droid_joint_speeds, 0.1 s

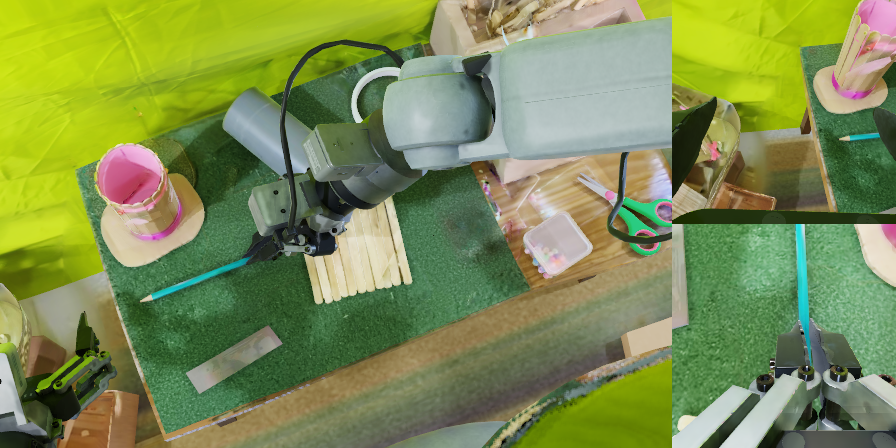R joints 14 52 -79 94 50 -16 -25, 410 48 11, 1 66 -75, 100 -1 1, 5. L joints 109 -27 -43 -141 -67 19 -33, 382 255 147, 80 -13 -59, -15 -99 1, 92. Camera 129 59 943, 29 -11 -95, -37 -93 0

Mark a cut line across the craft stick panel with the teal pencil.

[0.14, -0.09, 0.05, 0.14, 0.12, -0.15, -0.10, 1.00, 0.03, 0.36, -0.15, 0.02, -0.08, 0.39, 0.28, 0.43]
